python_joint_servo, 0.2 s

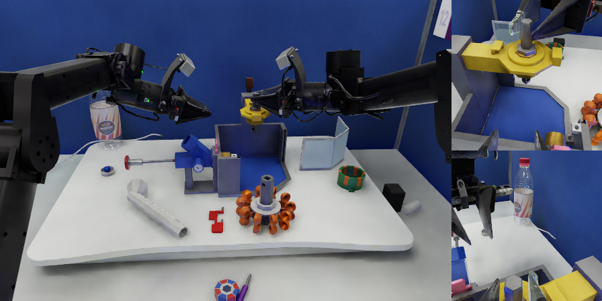R joints 7 111 87 10 -57 -14, 508 -89 200, 41 90 -14, 91 -42 1, 20. L joints -11 130 124 -38 60 42, 503 27 174, 13 -93 -34, -99 -14 0, 28. Camera -209 29 465, 88 -6 -48, -7 -100 0
right.servo_j([0.131, 1.930, 1.520, 0.180, -0.995, -0.247])
right.gripper.move(0.020)
left.servo_j([-0.200, 2.261, 2.160, -0.661, 1.040, 0.728])
left.gripper.move(0.028)

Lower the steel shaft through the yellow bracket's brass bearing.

right.servo_j([0.109, 1.906, 1.488, 0.177, -1.017, -0.259])
right.gripper.move(0.058)
left.gripper.move(0.029)
